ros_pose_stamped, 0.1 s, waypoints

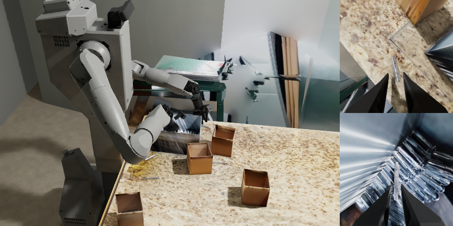R 368 30 64, 23 36 -90, 64 -76 -14, 23. L 538 199 37, 36 -34 -87, -69 -72 -1, 34. Camera 518 -1598 1321, -9 82 -56, 99 10 0
right_pose: {position: {x: 0.3681, y: 0.0302, z: 0.0641}, orientation: {x: -0.921, y: -0.321, z: -0.174, w: 0.137}}
right_gripper: {position: 0.0233}
left_pose: {position: {x: 0.5376, y: 0.1987, z: 0.0373}, orientation: {x: 0.896, y: -0.362, z: 0.239, w: 0.093}}
left_gripper: {position: 0.0339}

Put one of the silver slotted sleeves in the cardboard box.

right_pose: {position: {x: 0.3681, y: 0.0302, z: 0.0641}, orientation: {x: -0.919, y: -0.323, z: -0.174, w: 0.141}}
right_gripper: {position: 0.0243}
left_pose: {position: {x: 0.5376, y: 0.1980, z: 0.0372}, orientation: {x: 0.896, y: -0.361, z: 0.241, w: 0.092}}
left_gripper: {position: 0.0342}
